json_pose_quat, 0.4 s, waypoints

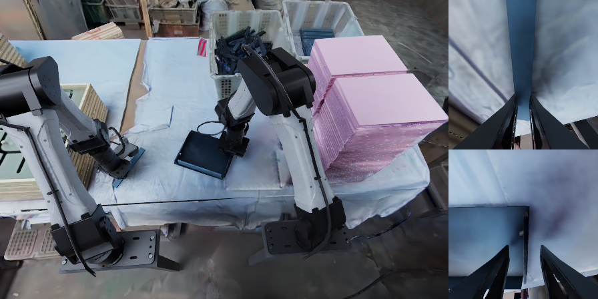R 339 -89 29, 1 0 -100, -41 -91 -1, 49. L 281 321 13, 0 0 -100, -47 -88 0, 21. Camera -72 -4 768, 50 -7 -86, -7 -100 4
{"right": {"position": [0.339, -0.089, 0.029], "rotation": [0.003, -0.978, 0.207, -0.005], "gripper": 0.049}, "left": {"position": [0.281, 0.321, 0.013], "rotation": [0.000, 0.970, -0.241, 0.001], "gripper": 0.021}}

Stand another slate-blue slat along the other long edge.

{"right": {"position": [0.341, -0.085, 0.054], "rotation": [0.015, -0.980, 0.200, -0.004], "gripper": 0.050}, "left": {"position": [0.287, 0.309, 0.059], "rotation": [0.022, 0.974, -0.225, 0.003], "gripper": 0.000}}
